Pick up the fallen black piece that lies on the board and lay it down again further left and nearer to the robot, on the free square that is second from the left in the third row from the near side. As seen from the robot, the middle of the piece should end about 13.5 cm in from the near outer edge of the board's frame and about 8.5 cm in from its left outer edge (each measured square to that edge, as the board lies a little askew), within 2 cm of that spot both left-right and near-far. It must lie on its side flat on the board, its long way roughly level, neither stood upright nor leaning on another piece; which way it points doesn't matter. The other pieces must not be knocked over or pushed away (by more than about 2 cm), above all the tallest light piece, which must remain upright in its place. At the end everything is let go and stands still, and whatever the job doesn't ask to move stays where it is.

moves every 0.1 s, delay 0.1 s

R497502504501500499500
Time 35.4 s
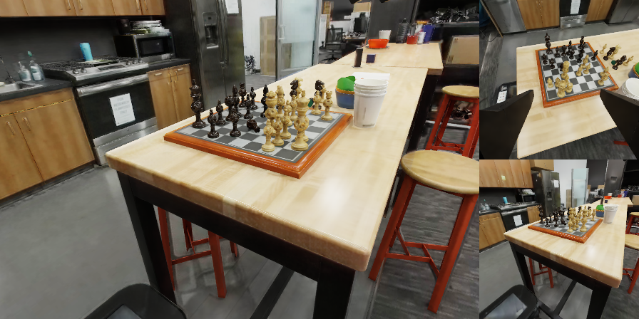C527 R545495361448562559573497568086

R493505508502500499500
R492507511502500498500
R491506511502500499500
R491506511503500499500
R495504508
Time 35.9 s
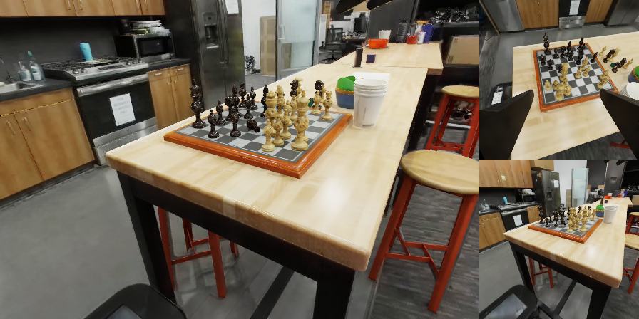C527 R542497366450562560573494568086

R495504507502501499500
R493504509502501498500
R491506512502500498500
R491506511502500498500
R492506511502501498500
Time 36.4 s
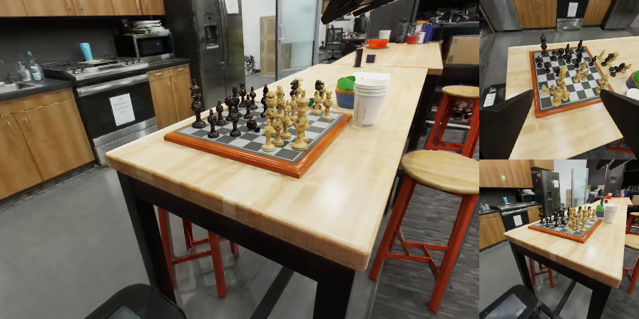C527 R538500370452561563573489567086

R492506510503501498500
R494505508
R494505509502500499500
R493505510
R492507511502500498500
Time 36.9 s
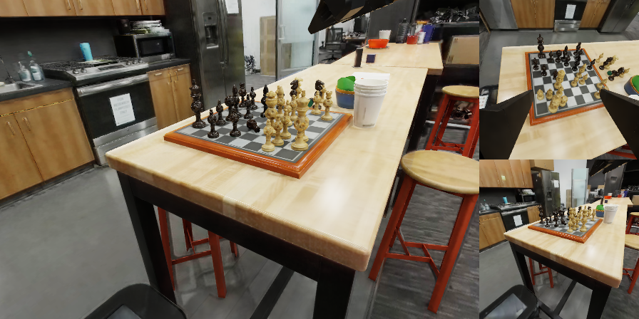C527 R535503375453560565573485566086

R492508511502501497500
R492507511502501497500
R491506511502501498500
R492505510
R493506510502500498500
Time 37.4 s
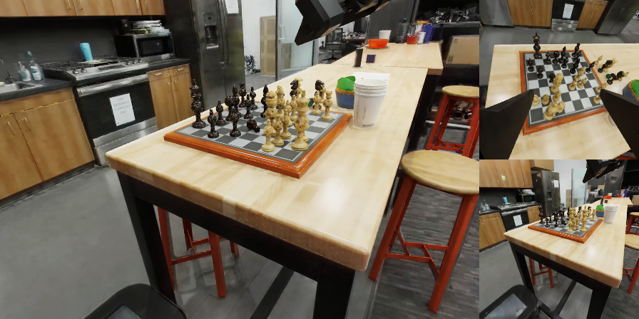C527 R531506380457560567573480565086

R492507510502500498500
R492507511502501498500
R492507511502501498500
R493506511502501498500
R493507511502501498500
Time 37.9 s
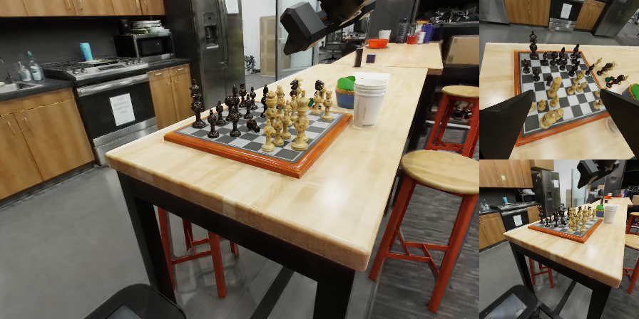C527 R527510385459559570573475564086

R493506511502501498500
R495505508
R495506507501500498500
R495507509501501497500
R493508510501501497500
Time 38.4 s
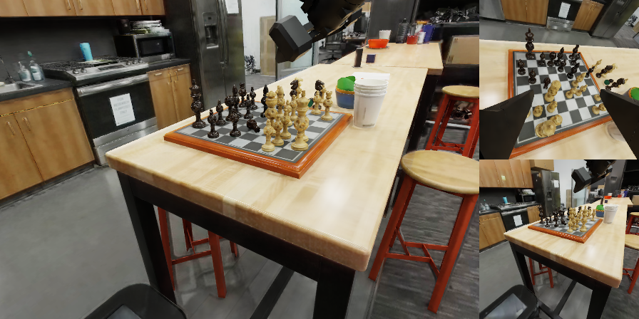C527 R524514390462559571572470563086

R493509510501501498500
R493508510501501498500
R493508511501501497500
R493508510501501497500
R495506507
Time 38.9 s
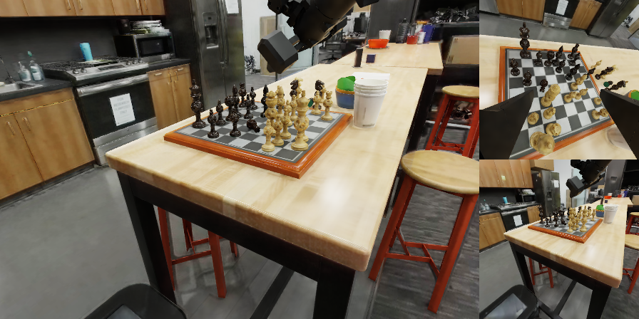C527 R520518395466560573571466561086

R496507507501501498500
R495509508501501497500
R495511509500501497500
R494510509500501498500
R494510509501501497500
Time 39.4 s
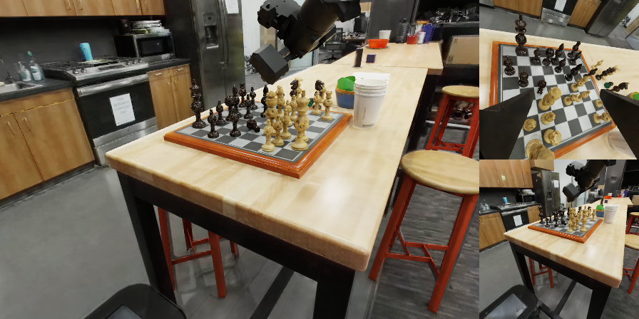C527 R518523399470561574570462560086

R494510510501501497500
R494509509501501497500
R494509508
R494511508501500497500
R495511508501500497500
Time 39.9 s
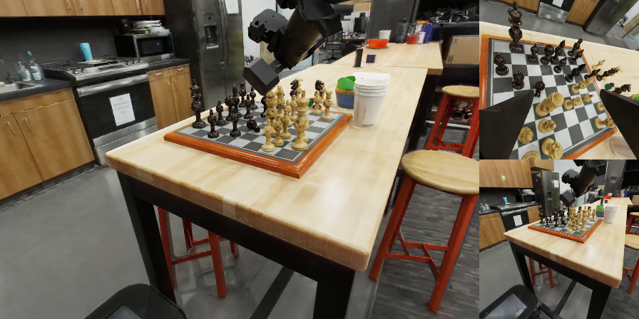C527 R515528403474561575569458559086

R495511508501500497500
R495509507501500498500
R495508507
R497506504
R498505503501500499500
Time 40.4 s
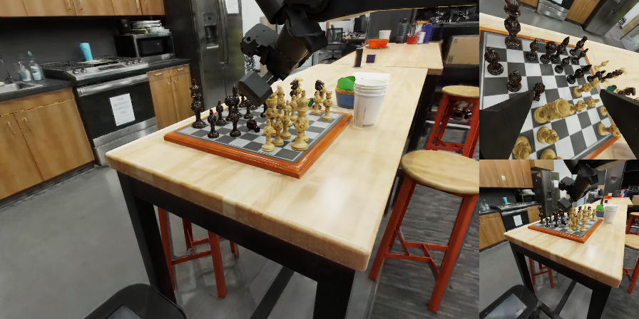C527 R513534406476561575567454559086

R497506504501500498500
R496507504
R496507504501500498500
R498506503
R498505503
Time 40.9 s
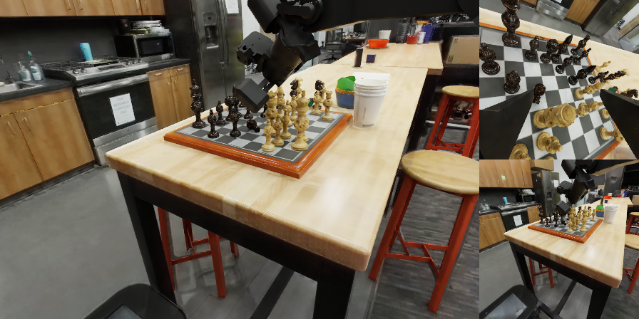C527 R511537408478561576565452558086

R498505503501499499500
R497504502
R498504502
R499503502500500499500
R498502502
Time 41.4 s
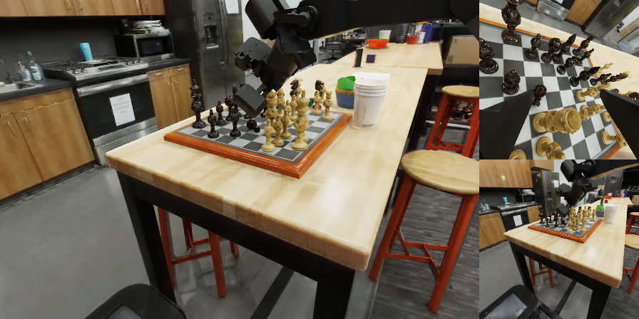C527 R510539409478560577564450558086

R499503502
R499503502501500499500
R498503501
R498502501
R498503501
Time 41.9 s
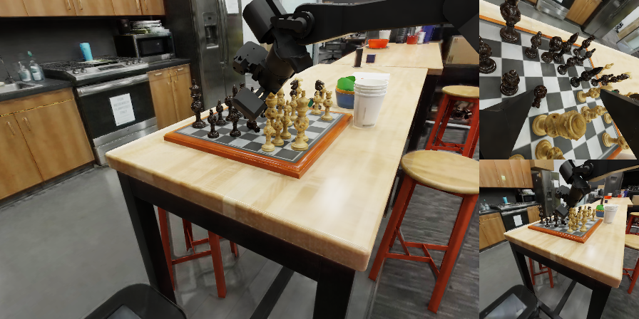C527 R509540410478560577563448558086

R499504502501500499500
R498504502
R498504502
R499502501
hold
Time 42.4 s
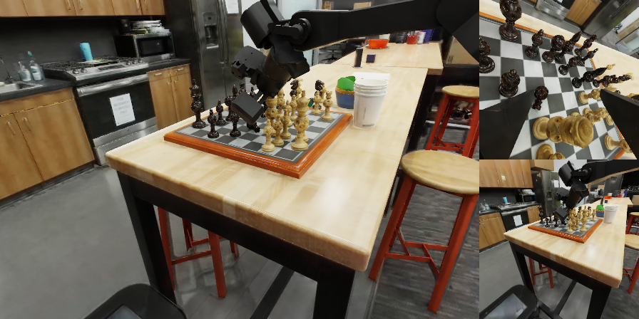C527 R509542411479560577562447558086

hold
hold
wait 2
R499504502503499500500
R499509503506498500500
R500509502505498500500
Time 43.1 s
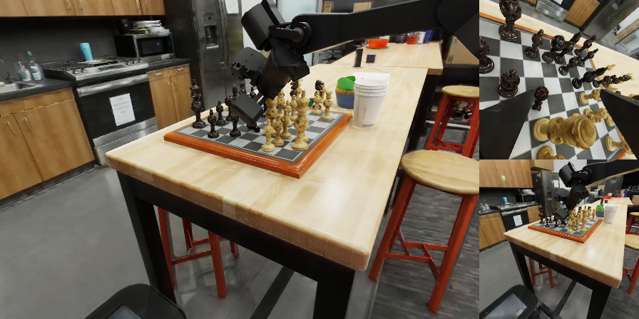C527 R508543411478558579562446557086

R501505502503499501500
R502504504502500501500
R503502505
R504501506501500499500
R504500506
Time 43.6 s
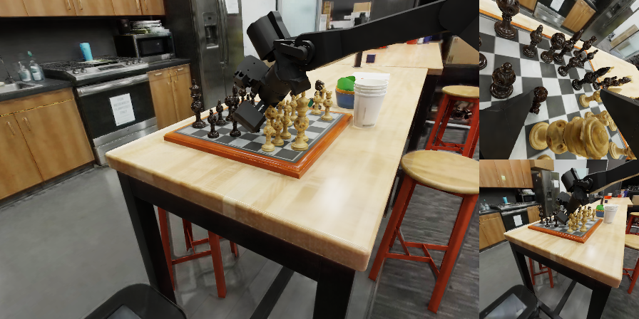C527 R509546413477553581562444555086

R503500506
R503500504500501499500
R503500504
R503501503
R503500504
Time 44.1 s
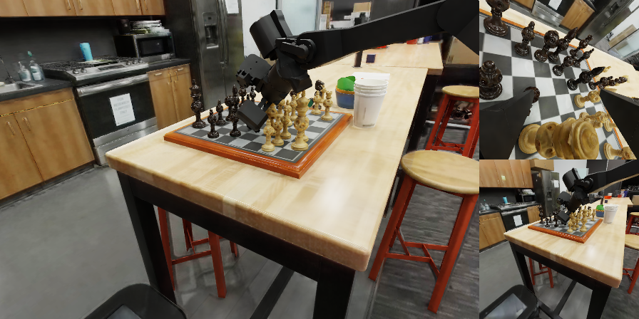C527 R511545415478553582562443554086

R501501502
R501501502500500499500
R502501503
R502501503
R502501503
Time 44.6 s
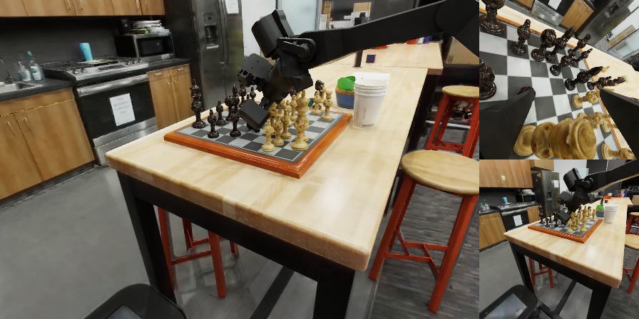C527 R512545416478553582561442554086

R501502502
R500503501
R500503501
R500504500
R500505500
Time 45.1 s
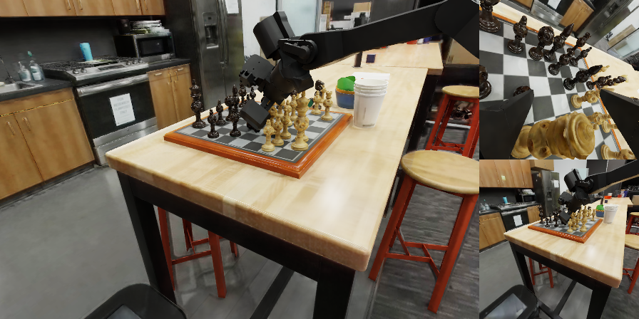C527 R513546417479553582561442554086

R500503501
R499503501
R499504500
R500505500
R500503500
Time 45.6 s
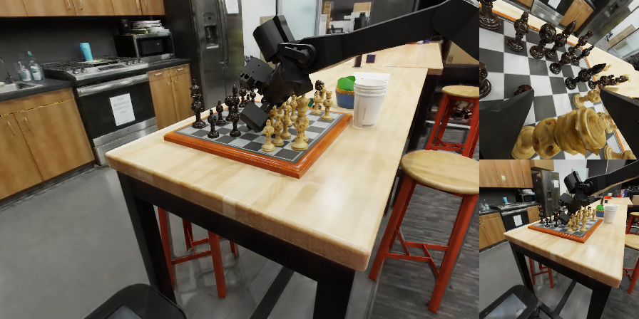C527 R513547417478553582561442554086

hold
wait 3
R499501499499501499500
R498502497
R497502497499501501500
R496502497499501503500
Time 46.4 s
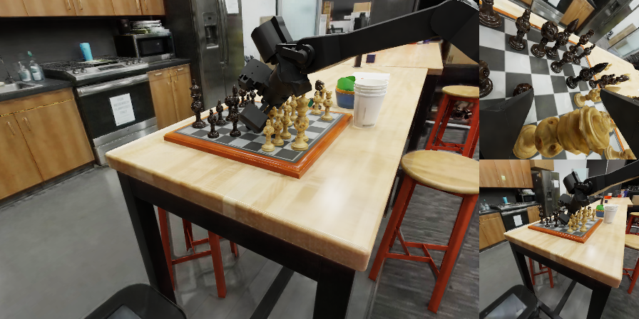C527 R512548417480554582561442554086

R495501497
R494500497501500501500
R492499497501498500500
R493500497
R496499498
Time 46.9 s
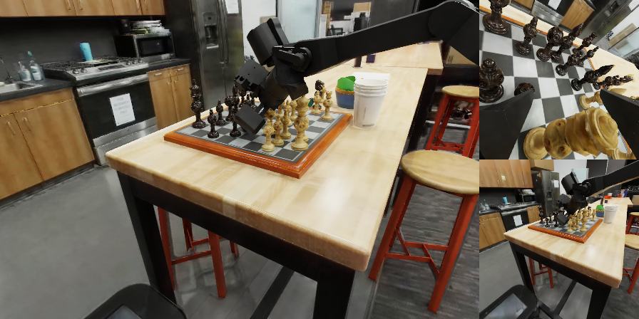C527 R509548415478553582562443554086

hold
R499495498
R501491498
R499489494499499500500
R498489491498498499500
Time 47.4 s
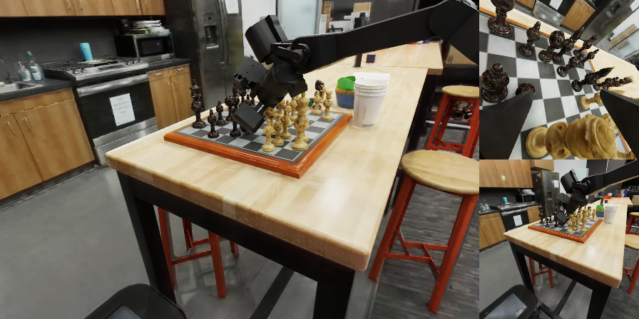C527 R509547415478554581562443554086

R495490489499496497500
R494490488500495495500
R495492490501495495500
R493495489500494492481
R491498489499493490481
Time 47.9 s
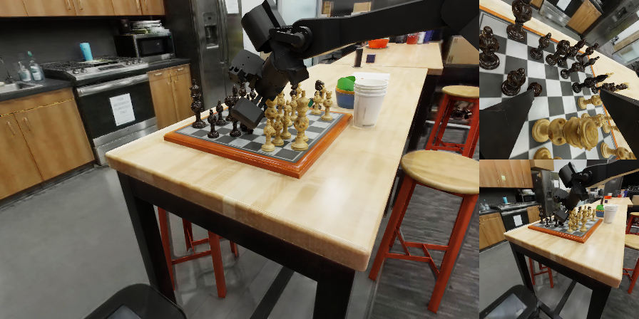C527 R506542410475556579554440559080

R491500491499493490492
R492502492499494492490
R492504492498494493480
R493505493497495494492
R494505493497496495509
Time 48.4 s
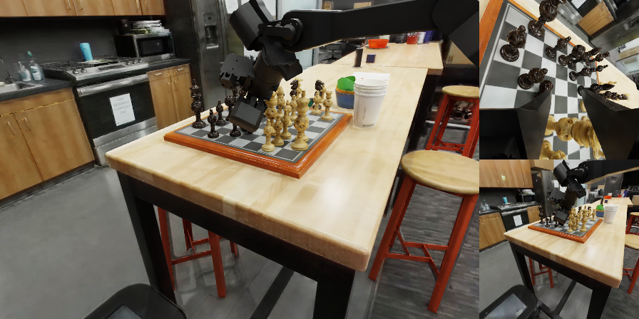C527 R502543405476562575537435566045

R496503495498497496500
R496503497498497497488
R495505497498497498489
R496506497498497498500
R497505498498497498505
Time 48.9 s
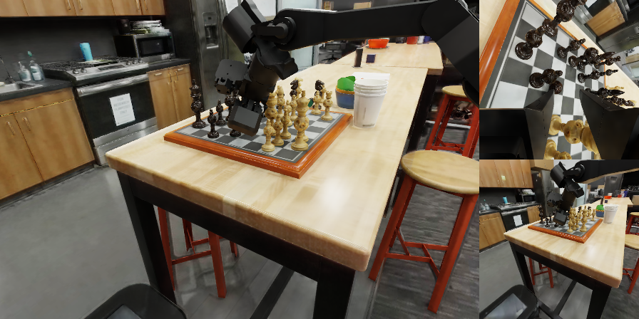C527 R500546403475567570530436571036

R496505498498497498500
R497504498498498498500
R498503498
R498502499499499499500
R498503499
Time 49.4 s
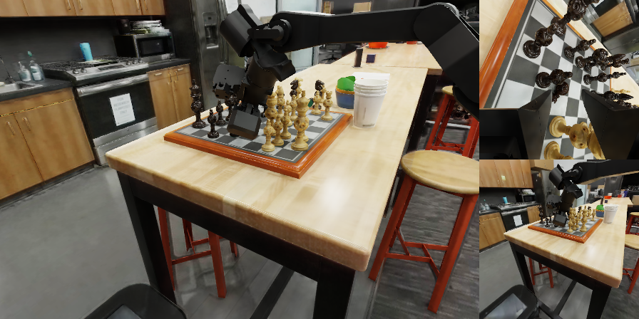C527 R499548403475569568526438574039

R498503500499498500500
R498504500
R498503500499499500500
R498503500
R498504501499499499500
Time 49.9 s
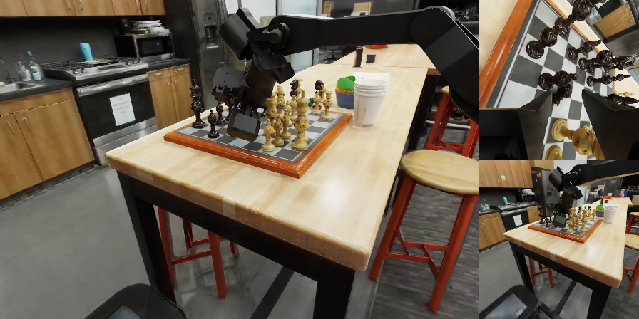C527 R498550403474570566524438575039

R498503501
R498504501499499500500
R498503501499499500500
R498503500
hold
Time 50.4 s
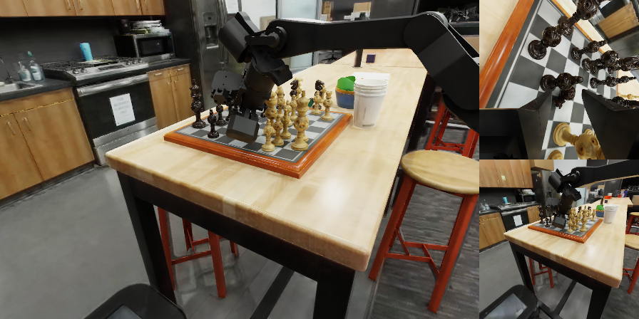C527 R497551403473571565523440576039

hold
hold
hold
R501502503499501502500
R502503506499503503500
R502504506499504503500
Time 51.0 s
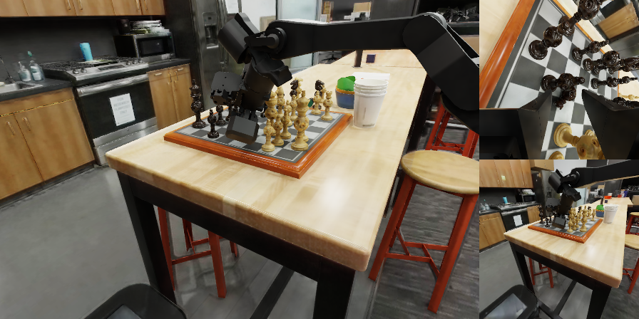C527 R497552404473572564523440577039

R502502505499504503500
R502503505499504502500
R502502505499503502500
R502504505499503502500
R501505503
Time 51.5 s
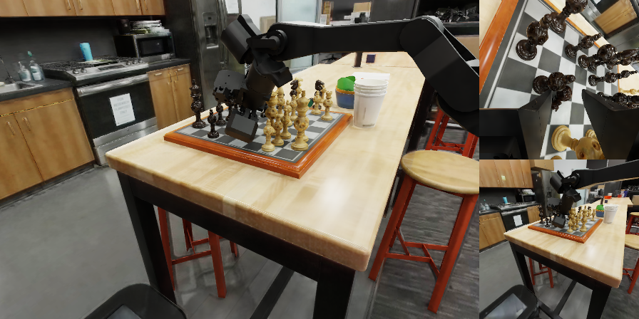C527 R498552407474570566531442575039

R500506502
R500507502
R501508503
R501509502
R500509502
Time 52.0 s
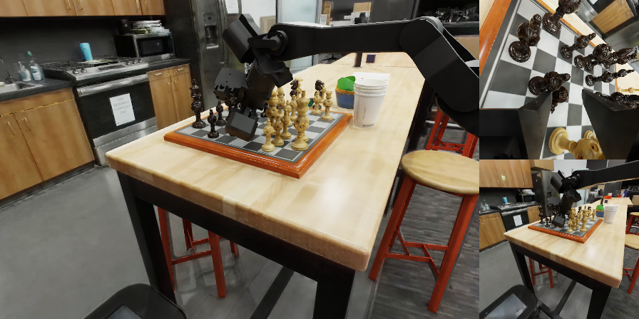C527 R499552408473569567533441574039

R500510502
R501512502
R501513502
R500513501
R500514500498500498492
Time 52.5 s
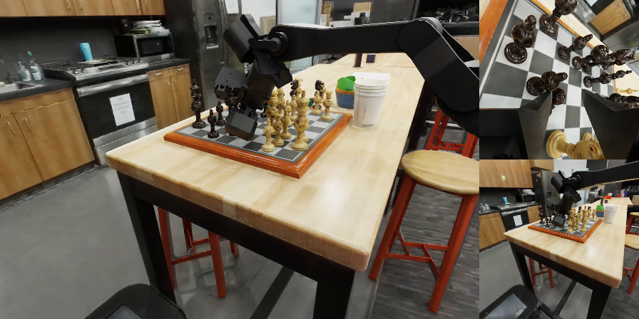C527 R498551409473568568534441573039

R501516500497500498492
R501516499497500498500
R501514500497500498500
R501515499497500498500
R501514499497500498500
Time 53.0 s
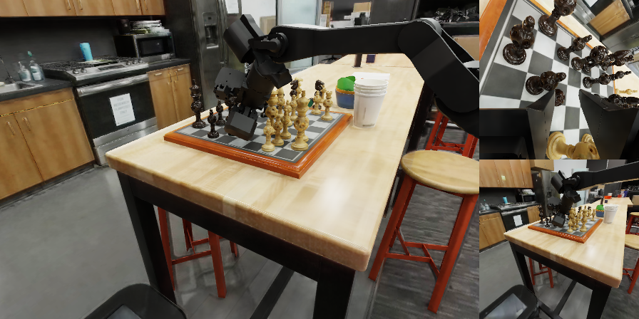C527 R498551410473568568534440573031

R501515499497500498500
R502515500497501498500
R501515499497500498500
R501514499497500498500
R501515499497500498500
R501514500497500498500
R501514500497500498500
R501514499497500499500
R502514500497501498500
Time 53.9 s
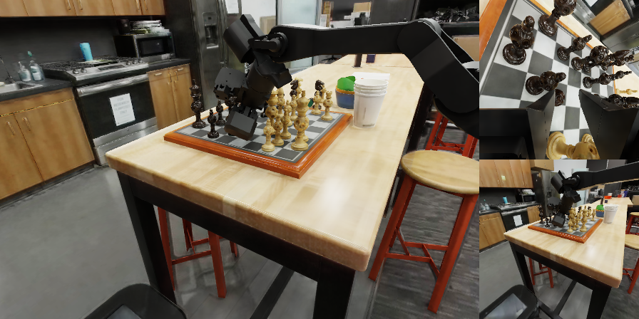C527 R498551410473568568534440573031

R501514499497500498500
R500508499499500499500
R500502499500500500500
R501504499
R500503498500500499500
